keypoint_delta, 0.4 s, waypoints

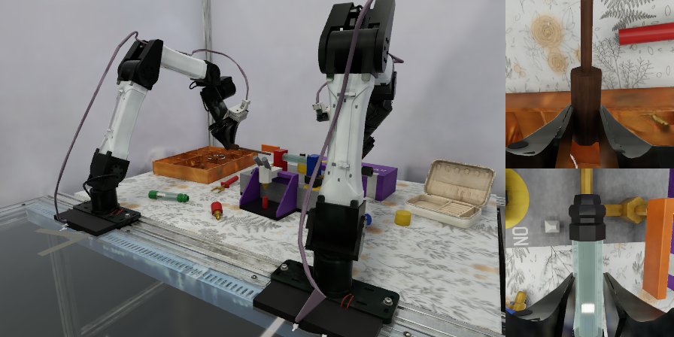R 247 226 867, -33 77 55, 63 -25 73, 21. L -78 223 1156, 48 87 -10, -63 26 -73, 20. Camera 350, 0 26 97, 100 1 0

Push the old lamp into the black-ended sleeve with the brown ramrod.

R459367519505494510478506480 L434484511570461574540457539
